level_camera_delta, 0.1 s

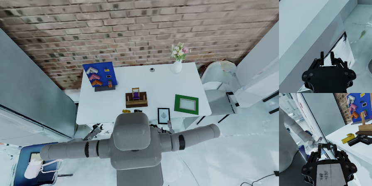R 63 1135 298, -92 -27 27, 13 43 89, 32. L -381 1318 375, 39 42 82, 69 46 -57, 18. Camera 1220, -1 88 47, 100 1 0

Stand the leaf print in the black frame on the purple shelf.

R509514499480520512499 L500500500500500500502
